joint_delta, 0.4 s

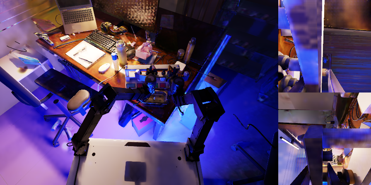R joints 15 101 40 62 10 90, 475 -192 150, 99 12 -2, -2 0 -100, 27. L joints -51 132 89 46 -45 -90, 479 -84 160, 100 -8 1, -1 5 100, 29. Camera -177 -36 839, 56 3 -83, 5 -100 -1

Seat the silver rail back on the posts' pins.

R511423416516508497501 L467449416513468515499
